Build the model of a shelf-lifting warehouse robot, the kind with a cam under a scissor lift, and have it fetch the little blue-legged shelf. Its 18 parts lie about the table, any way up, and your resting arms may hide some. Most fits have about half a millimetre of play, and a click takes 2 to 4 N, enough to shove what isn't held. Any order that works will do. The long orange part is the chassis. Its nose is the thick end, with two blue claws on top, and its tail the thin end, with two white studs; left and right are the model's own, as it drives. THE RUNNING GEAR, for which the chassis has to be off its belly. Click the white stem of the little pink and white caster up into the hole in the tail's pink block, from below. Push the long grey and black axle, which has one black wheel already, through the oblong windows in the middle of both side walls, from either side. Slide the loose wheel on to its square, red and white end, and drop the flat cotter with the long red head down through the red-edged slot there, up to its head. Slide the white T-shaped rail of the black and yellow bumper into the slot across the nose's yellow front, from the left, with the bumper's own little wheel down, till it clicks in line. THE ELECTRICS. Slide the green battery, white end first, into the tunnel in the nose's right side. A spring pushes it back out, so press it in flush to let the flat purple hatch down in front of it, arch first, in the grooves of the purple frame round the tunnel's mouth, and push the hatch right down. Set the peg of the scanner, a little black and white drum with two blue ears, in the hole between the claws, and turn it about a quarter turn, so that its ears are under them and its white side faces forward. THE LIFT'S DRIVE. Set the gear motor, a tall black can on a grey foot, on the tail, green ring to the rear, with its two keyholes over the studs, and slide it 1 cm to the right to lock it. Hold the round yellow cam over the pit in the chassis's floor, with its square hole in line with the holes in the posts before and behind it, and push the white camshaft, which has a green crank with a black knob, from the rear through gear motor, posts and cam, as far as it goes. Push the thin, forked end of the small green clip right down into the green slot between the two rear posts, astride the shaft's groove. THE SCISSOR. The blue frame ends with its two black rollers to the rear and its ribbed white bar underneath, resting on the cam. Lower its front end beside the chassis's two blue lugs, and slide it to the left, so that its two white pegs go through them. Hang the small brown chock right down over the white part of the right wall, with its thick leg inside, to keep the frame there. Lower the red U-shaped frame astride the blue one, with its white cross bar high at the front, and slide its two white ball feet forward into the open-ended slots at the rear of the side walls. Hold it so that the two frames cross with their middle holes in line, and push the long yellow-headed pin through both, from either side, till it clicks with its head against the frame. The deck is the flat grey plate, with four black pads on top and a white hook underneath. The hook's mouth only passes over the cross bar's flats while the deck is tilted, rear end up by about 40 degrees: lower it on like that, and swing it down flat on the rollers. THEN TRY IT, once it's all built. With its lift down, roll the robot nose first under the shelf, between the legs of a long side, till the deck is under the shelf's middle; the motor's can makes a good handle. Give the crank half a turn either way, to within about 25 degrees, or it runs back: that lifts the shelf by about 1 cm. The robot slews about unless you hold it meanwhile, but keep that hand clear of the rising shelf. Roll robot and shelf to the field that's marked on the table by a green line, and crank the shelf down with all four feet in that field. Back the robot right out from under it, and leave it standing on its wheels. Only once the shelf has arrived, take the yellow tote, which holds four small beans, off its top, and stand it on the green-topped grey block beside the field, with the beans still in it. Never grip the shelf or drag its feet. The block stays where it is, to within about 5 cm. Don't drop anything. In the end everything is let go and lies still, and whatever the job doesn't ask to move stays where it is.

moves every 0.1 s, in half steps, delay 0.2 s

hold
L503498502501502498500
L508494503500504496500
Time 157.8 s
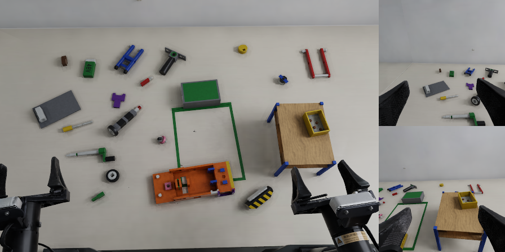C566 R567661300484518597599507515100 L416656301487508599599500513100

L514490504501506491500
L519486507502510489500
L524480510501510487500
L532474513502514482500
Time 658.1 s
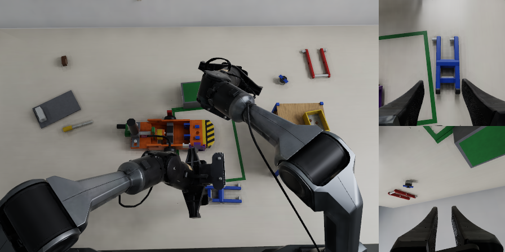C566 R531680371535570563413500548021 L509701298545589501502500400056

L455498512500490500500
L452500513500488500500
L458500511500488500500
L473496509501492498500
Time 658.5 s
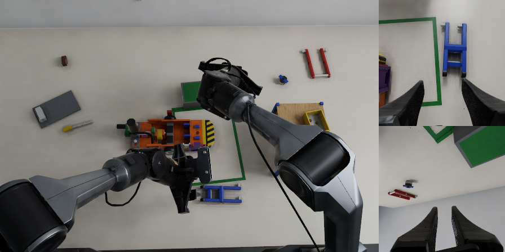C566 R531680371535570563413500548021 L502701300545589503507499400056

L478496510503494499500
L479498508503494499500
L477500507502494501500
L477502507502492501500
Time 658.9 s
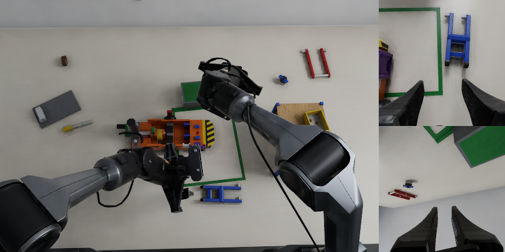C566 R531680371535570563413500548021 L498701301544590503511498401056

L477500507502492501500
L477500507503494502500
L481498507503494499500
L487498506
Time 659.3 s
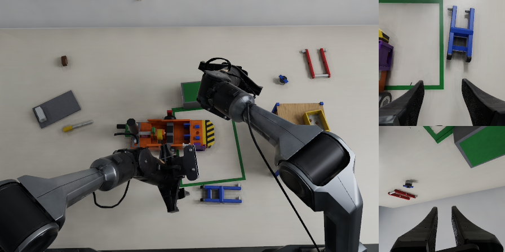C566 R531680371535570563413500548021 L495702301543590504513498401056

L490496505
L492494505
L494494506
L495494504
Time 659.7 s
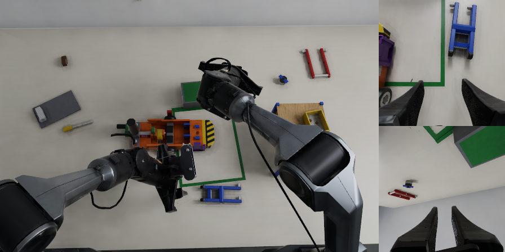C566 R531680371535570563413500548021 L494703302543590504515498401056

L495496504
L496498502
hold
hold
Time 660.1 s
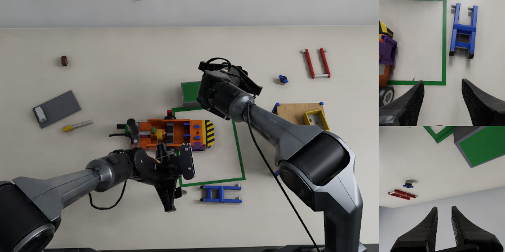C566 R531680371535570563413500548021 L494702302544590506515499401056

hold
R497502493500504507500
R496504488500510514500
R497508482502518523500
R499510476503524530500
R496508472504530535500
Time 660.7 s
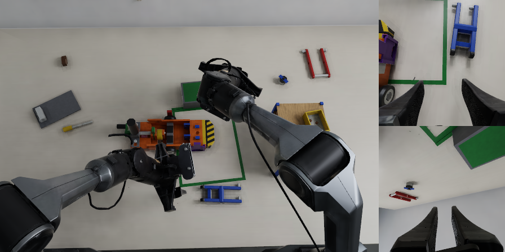C566 R531681370535571561414498551021 L493702302544590506516499401056

R495508471505532538500
R496508469505534538500
R496510469504536540500
R494508468504536540500
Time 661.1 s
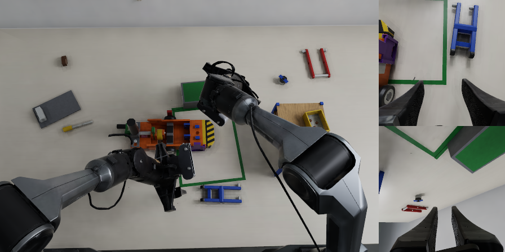C566 R532684365533576556425485564021 L493702302544590506516499401056

R494508468504538540500
R494508468503538537500
R494506468503538537500
R493506470503538537506
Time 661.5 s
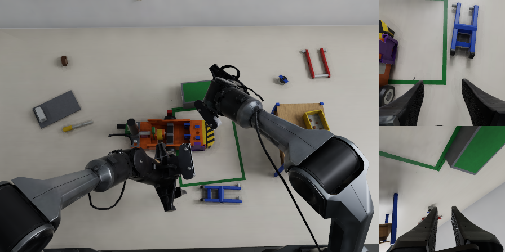C566 R532686360530581551444472578021 L493702302544590506516499401056

R493506470503540537506
R493506470502540534507
R492506467502540534500
R492504467502540534505
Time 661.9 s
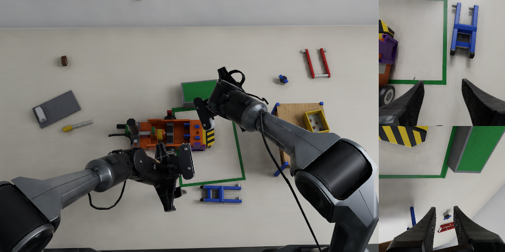C566 R531688355526585545467464587027 L493702302544590506516499401056

R491504469502542534500
R491504469501542533505
R491504469501542533500
R491504469499544532505
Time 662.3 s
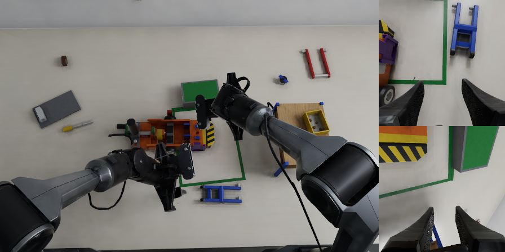C566 R531690349522589540494460592033 L493702302544590506516499401056

R491502469500544531500
R491502469500544531500
R491502469500544531500
R490502470500544531506
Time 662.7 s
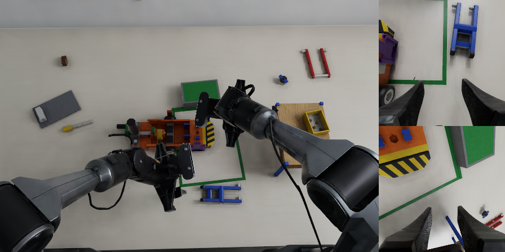C566 R531691344518592534521463590038 L493702302544590506516499401056

R490502470498544529506
R490500470499546528506
R490500470499546528500
R490500470498546527505
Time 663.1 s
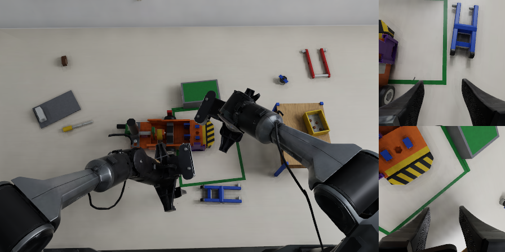C566 R530692338513595529547468583044 L493702302544590506516499401056

R488500469498546527500
R487500471498546527505
R489500472498546527500
R489498472496546526500
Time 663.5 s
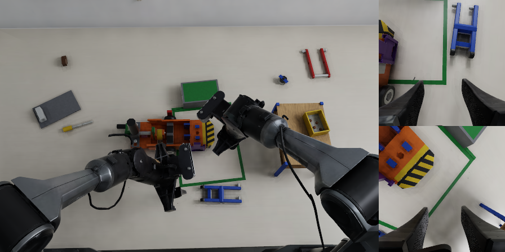C566 R530693333509597524569477568050 L493702302544590506516499401056

R490498470497546524500
R491498473495548523506
R491498473495548523506
R489498472495548523506
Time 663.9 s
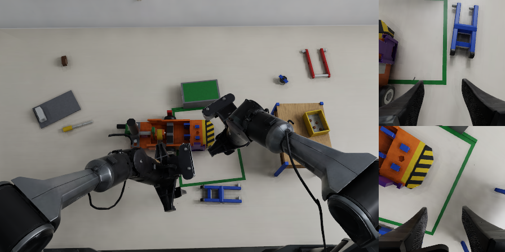C566 R529694328504598520586487549053 L493702302544590506516499401056

R489498472495548523500
R491498473494548522500
R491498473495548520500
R490498475495548520500
